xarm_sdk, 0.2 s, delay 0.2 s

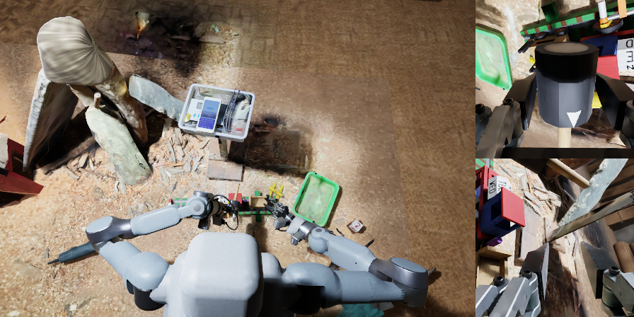R 351 -154 299, 62 73 -30, 54 -12 83, 32. L 325 1 285, 21 -44 -87, 29 88 -37, 50. Camera 25 -30 1568, 40 1 -92, 3 -100 0
right.set_servo_cartesian([351.5, -154.3, 298.8, 109.6, -28.3, 130.1])
right.set_gripper_position(264)
left.set_servo_cartesian([324.8, 1.5, 284.9, -156.9, 18.1, 169.4])
left.set_gripper_position(420)

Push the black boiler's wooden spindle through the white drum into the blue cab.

right.set_servo_cartesian([357.7, -158.0, 315.5, 107.9, -19.3, 141.1])
right.set_gripper_position(268)
left.set_servo_cartesian([328.1, -6.0, 289.1, -156.3, 18.7, 169.0])
left.set_gripper_position(69)
